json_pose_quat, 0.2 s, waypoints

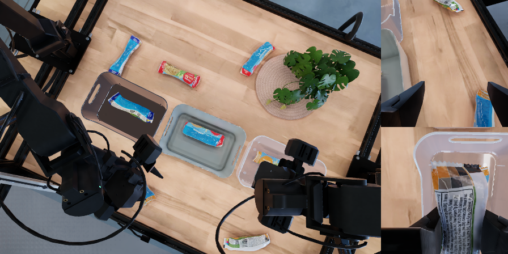R -98 -189 116, 1 13 -99, 100 1 2, 22. L -227 67 137, -11 -71 -70, -96 26 -11, 60. Camera -120 17 697, 9 4 -99, 41 -91 0
{"right": {"position": [-0.098, -0.189, 0.116], "rotation": [0.040, -0.703, -0.709, -0.051], "gripper": 0.022}, "left": {"position": [-0.227, 0.067, 0.137], "rotation": [0.275, 0.543, -0.744, 0.274], "gripper": 0.060}}

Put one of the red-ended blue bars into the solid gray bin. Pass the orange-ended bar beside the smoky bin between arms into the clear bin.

{"right": {"position": [-0.093, -0.198, 0.087], "rotation": [-0.015, -0.705, -0.709, 0.006], "gripper": 0.000}, "left": {"position": [-0.232, 0.071, 0.132], "rotation": [0.237, 0.545, -0.769, 0.235]}}
